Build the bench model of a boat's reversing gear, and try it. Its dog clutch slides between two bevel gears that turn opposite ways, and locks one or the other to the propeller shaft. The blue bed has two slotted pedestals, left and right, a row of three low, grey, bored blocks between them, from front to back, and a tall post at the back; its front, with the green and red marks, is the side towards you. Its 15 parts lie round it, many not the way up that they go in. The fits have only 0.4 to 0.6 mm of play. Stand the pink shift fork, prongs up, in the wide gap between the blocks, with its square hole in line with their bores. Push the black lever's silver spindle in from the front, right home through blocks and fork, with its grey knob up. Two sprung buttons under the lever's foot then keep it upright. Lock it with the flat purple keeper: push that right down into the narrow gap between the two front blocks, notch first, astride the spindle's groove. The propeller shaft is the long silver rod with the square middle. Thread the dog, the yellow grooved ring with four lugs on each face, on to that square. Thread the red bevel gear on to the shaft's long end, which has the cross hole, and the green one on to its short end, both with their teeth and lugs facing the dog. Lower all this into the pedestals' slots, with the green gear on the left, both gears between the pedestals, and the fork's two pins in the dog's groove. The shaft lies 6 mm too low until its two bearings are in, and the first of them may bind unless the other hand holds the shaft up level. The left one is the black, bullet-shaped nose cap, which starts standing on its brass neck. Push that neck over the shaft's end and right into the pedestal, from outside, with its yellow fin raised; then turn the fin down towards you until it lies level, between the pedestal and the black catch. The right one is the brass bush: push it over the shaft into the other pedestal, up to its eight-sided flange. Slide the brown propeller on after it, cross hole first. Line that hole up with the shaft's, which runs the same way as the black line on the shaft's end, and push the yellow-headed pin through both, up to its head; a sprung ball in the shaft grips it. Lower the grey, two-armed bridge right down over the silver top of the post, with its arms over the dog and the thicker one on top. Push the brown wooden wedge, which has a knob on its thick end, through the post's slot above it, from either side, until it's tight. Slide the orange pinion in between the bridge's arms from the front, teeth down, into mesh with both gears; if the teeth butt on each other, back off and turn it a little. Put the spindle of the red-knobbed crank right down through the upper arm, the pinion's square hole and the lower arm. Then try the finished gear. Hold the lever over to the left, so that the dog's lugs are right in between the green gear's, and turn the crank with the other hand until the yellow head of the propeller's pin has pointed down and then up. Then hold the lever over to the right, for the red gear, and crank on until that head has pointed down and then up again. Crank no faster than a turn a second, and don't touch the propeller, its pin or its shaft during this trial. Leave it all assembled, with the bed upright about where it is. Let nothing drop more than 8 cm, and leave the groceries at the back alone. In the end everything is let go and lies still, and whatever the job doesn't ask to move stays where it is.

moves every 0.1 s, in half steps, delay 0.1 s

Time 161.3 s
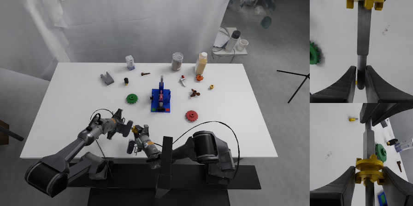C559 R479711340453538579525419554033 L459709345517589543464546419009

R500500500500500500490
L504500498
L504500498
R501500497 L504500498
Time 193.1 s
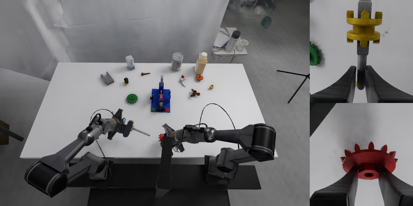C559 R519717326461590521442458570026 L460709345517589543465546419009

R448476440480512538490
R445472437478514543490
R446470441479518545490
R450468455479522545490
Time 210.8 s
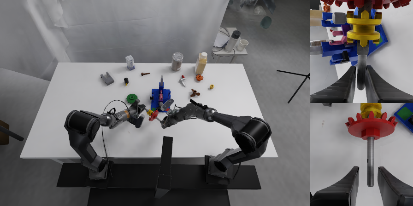C559 R516710348447583515563527573024 L489713373561549562467587463009

R488512508
R488510508
R486512509504500500500
R486512509
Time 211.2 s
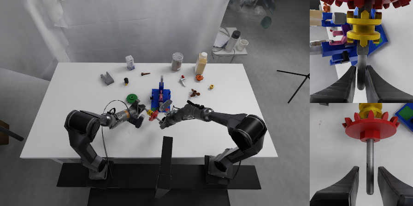C559 R514713349447584515563526573024 L489713373561549562467587463009

R488506508
R488504508
R488502508
R491500509
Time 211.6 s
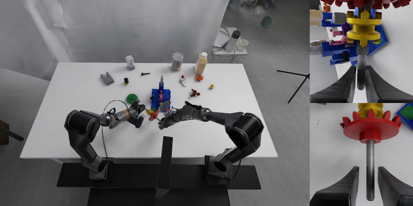C559 R513715349448584515563526573024 L489713373561549562467587463009

R493494510
R493492510
R493492510
R493492510
R493492508
R494492507
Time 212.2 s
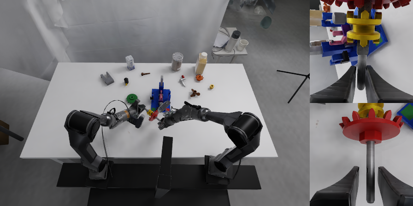C559 R513715349448584516563526573024 L489713373561549562467587463009

R496494506
R497496503
hold
hold
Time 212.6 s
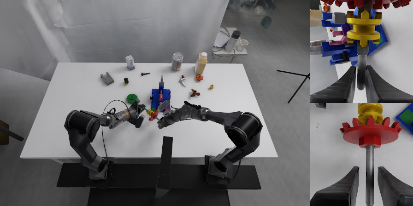C559 R512715350447583517563525573024 L489713373561549562467587463009

hold
R502500499499500498476
R502500499499500498476
R502500499499500498490
R501500497498500501491
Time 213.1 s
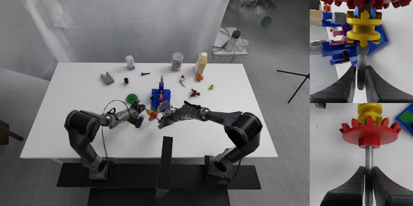C559 R512715351447583517563525573010 L489712373561549562467587463009

R501500497498500501491
R501502497500500500491
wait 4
L499500498500500500514
L500500500500500500510
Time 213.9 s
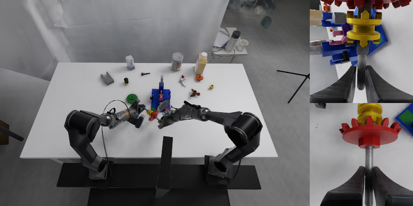C559 R512715351447583517563525573010 L489712373561549562467587463011

L500500500498500501506
hold
R498498501
R498498501 L497504499
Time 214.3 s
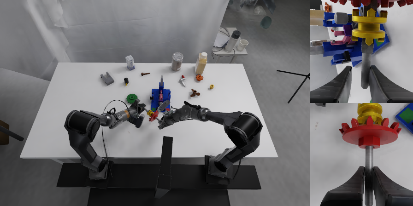C559 R513715350448584517563525573010 L489712374562549562468587463019

L487500486
L476496476498498505500
L464486464
L456482457496496502500
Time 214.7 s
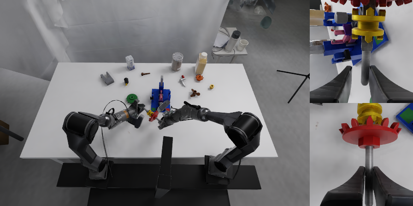C559 R512715350448584517563525574010 L487711372561549562468587463019

L462486476490492492500
L473494495481490482500
L478504510474484477500
L482506517472482473500
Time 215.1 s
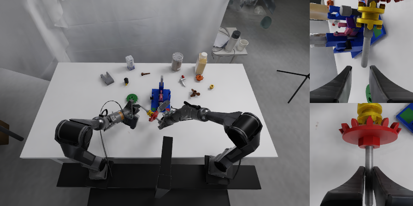C559 R512715350448584517563525573010 L481708370560549563474586457019

L482508524471480470500
L483510525471480470500
L482510524468480469500
L482510524469480470500
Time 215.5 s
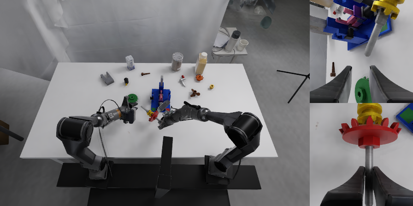C559 R512715350448584517563525573010 L478709374560550562493581442019

L482512524468480469521
L482512524471480470521
L481512522471480470510
L480512523471480470500
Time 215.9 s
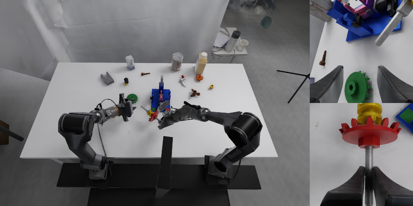C559 R512715350448584517563525573010 L474710379561550562517568428040

L480512523468480469500
L480512523468480469500
L479512521468480469500
L479514521469480470500
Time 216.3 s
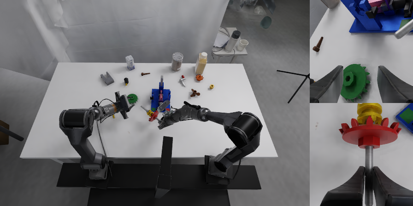C559 R512715350448584517563525573010 L470712384561551561536551422040

L478514519469480470500
L478514519469480470500
L478514519471480470500
L479514516471480471500
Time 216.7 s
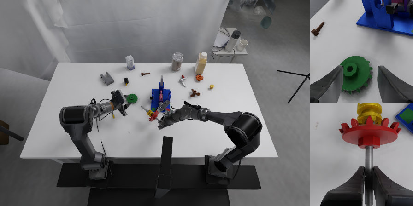C559 R512715350448583517563525573010 L465714387561551560553530421040

L487510510479486479500
L490508507483490482500
L490508507484492483500
L488508508484490483500
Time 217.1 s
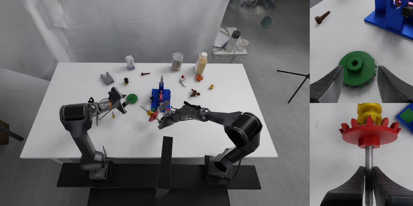C559 R512715350448583517563525573010 L463715389562551560561517423040

L490508507484490485500
L490508507486492484500
L490510507486492484500
L495508503491494489500
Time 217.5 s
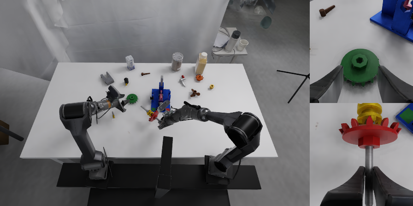C559 R512715350448583517563525573010 L461716391562551560567506426040

L499506498495498494500
hold
hold
L501502497
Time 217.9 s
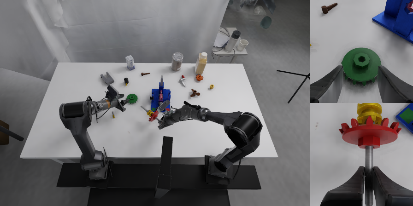C559 R512715350448583517563525573010 L460717391562551559568502427040

hold
hold
hold
hold
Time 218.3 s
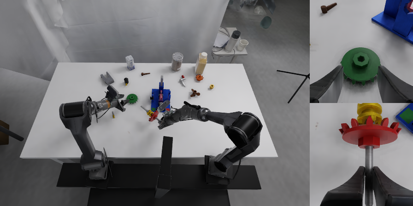C559 R512715350448583517563525573010 L460717391563551559568501427040

hold
hold
L504502500500496500500
L508502503500492500500
R509494487 L513506505499484498500
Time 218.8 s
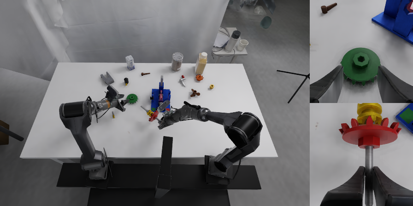C559 R512715350448583517563525573010 L460717392563550560569501427040

R519488474499498498491 L516512506499476498500
R536482455 L513516505498474501500
R550484437498496496491 L509514505499472503500
R547490439497496495491 L503512503497478503500
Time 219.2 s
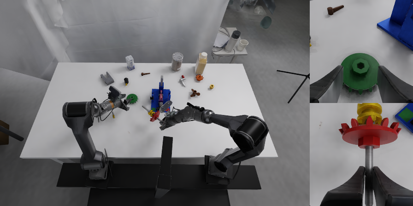C559 R515711347447583519564524573010 L463717393557548567576499436040

R550494437497496495491 L503510501498480505500
R558496434499498494491 L502508499498480505500
R556500439499498494491 L503508497499482503500
R554506444499498494491 L500506496499482503500
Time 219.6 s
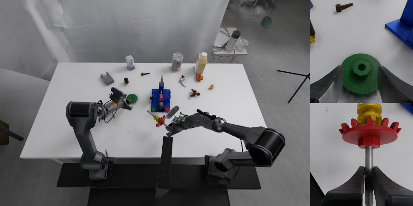C559 R523708338448583519563523574010 L465719394549549572583499445040

R549510453499498494491 L500504496499484503500
R542512458 L502504495497486503500
R536512464 L501504493497488503500
R532510470 L501504493497492503500
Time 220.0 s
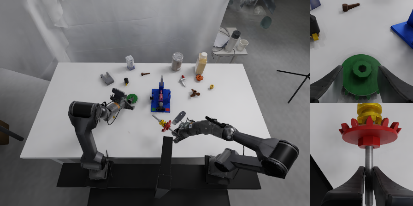C559 R531708330449583520563521575010 L465720395542549576588499452040

R523510478 L498504492498494505500
R520512482497500495491 L500504491497494503500
R519512485 L500504491497492503500
R521512484 L502504490497490503500
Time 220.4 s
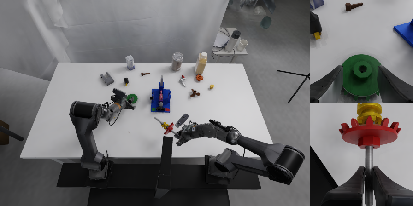C559 R533708328449584520564520574010 L466720395539549578590499456040

R520514482500498496491 L500504491497490503500
R521514479 L499504489497490503500
R517512485 L499504489497490503500
R511510491 L501506488497490503500
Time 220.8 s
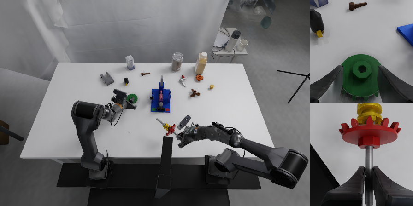C559 R535709326449584521563520575010 L466720395535549580592499460040

R507508492 L499504489497492503500
R507510492 L499504489497496503500
R506510493 L499504489
R506510493 L499504489
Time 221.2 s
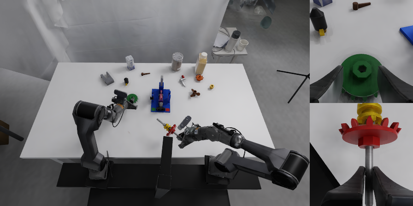C559 R536709326450584521563519575010 L466721395532549581593500464040

R506508495 L499504489
R505506496 L499502489
R504504498 L500502491
R500500500 L500500496
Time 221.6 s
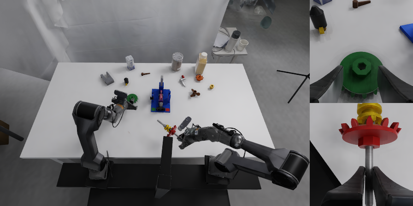C559 R536710325450584520563519575010 L466721394531550581593500464040

hold
hold
hold
L505506511
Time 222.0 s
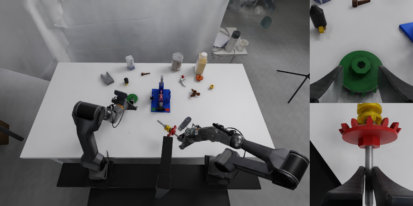C559 R537710325451585520563519575010 L466721394531551580593500464040

L509514520
L509512520
L509514524
L509514524
L509514524
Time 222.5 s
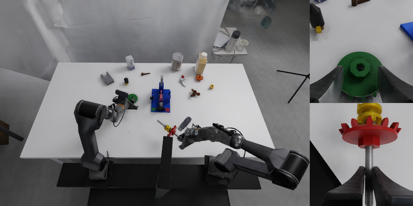C559 R537710325451585520563519575010 L467723396531551580593500464040

L508510523
L508508523
L508510523
L507508519
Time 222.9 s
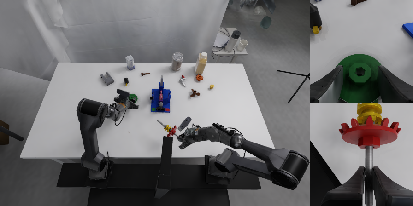C559 R537710325451585520563519575010 L468725398531551580593500464040

L503502512
L503496505
L501496506
L501498506
L501498506
L501498506
L501498506
L501498506
L503498505
L502498504
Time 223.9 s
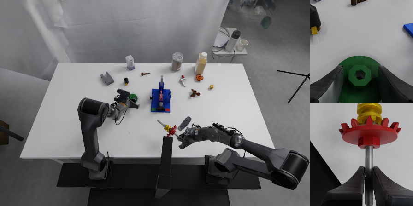C559 R537710325450585520563519575010 L468725399531551580593500464040

hold
hold
hold
L500502500500502500460
L500502500500502500460
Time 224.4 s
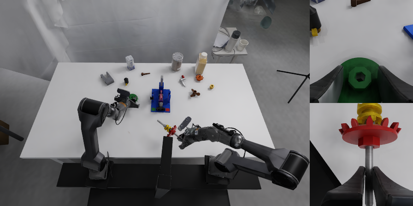C559 R537710325450585520563519575010 L468725399531551580593500464033

L502500499500502500475
L500500500500500500475
L500500500500500500475
L501482502
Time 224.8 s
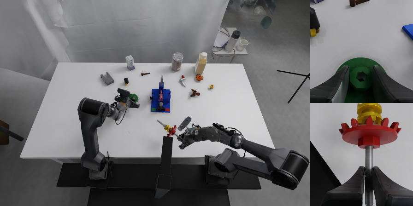C559 R537710325450585520563519575010 L469725399532551580593501463026

L502462504502500499490
L495446504498494496490
L490432507495488494490
L484442503486478489490
L479454498478470486490
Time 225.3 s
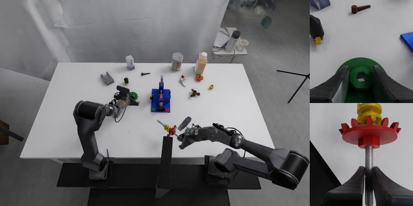C559 R537710325450585520563519575010 L468717400529553580594498467026

L485468487469466481490
L494476478468468477490
L509480467466472474490
L518480463465476472490
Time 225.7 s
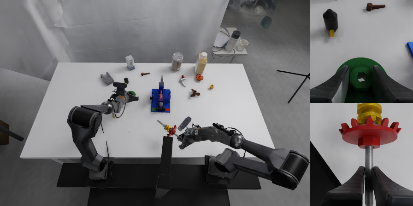C559 R537710325450585520563519575010 L466714398521562575598487484026

L526482457464480470490
L533484452463482468490
L539488447463482467490
L542490443463484467490
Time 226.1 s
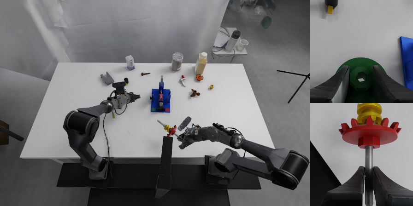C559 R537710325450585520563519575010 L469712392523573564596471500026

L548492441463486467490
L549492440463488467490
L553492438463490467490
L554490435461492467490
